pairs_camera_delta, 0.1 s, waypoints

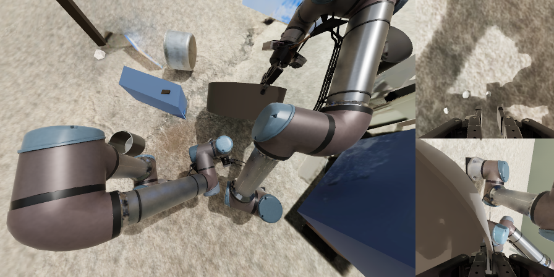R 229 -202 502, -44 86 27, -5 28 -96, 6. L 83 110 792, 4 27 96, -95 31 -5, 25. Camera 837, -4 -26 -97

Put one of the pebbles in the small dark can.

R: position x=+0 y=-1 z=+4 rotation rx=+0.6 ry=-0.1 rz=+0.6 grip=-6 | L: position x=+5 y=+9 z=+3 rotation rx=+1.1 ry=+0.2 rz=+1.9 grip=+1
